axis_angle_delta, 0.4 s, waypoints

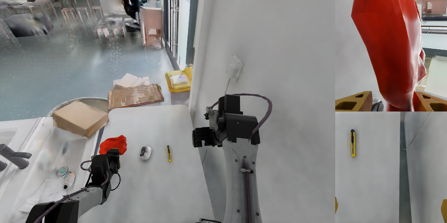R 270 -238 321, 47 0 -88, -1 -100 -1, 94. L 361 187 103, 90 -5 -44, 43 -8 90, 35. Camera -57 -57 815, 70 -4 -71, -7 -100 -1

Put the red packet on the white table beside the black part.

right position: 0.0 0.0 0.0; gripper: 9.4
left position: -0.3 -2.4 -5.2; rotation: 0.19 0.69 0.70 3.7; gripper: 3.1
